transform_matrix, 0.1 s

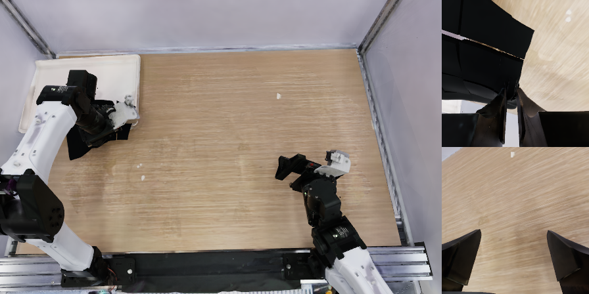R 263 -255 119, 94 -3 -35, -18 -90 -40, 93. L 361 311 109, 12 -8 -99, -91 -41 -8, 12. Camera -2 -43 918, 38 0 -93, -3 -100 -1
right matrix: 0.303 -0.181 0.936 0.263 -0.440 -0.898 -0.031 -0.255 0.846 -0.402 -0.351 0.119; gripper: 0.093
left matrix: 0.403 -0.907 0.118 0.361 -0.907 -0.413 -0.080 0.311 0.122 -0.075 -0.990 0.109; gripper: 0.012

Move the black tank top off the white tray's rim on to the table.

right matrix: 0.302 -0.181 0.936 0.263 -0.440 -0.898 -0.031 -0.255 0.846 -0.402 -0.351 0.120
left matrix: 0.384 -0.920 0.076 0.319 -0.918 -0.389 -0.074 0.279 0.098 -0.041 -0.994 0.131; gripper: 0.000
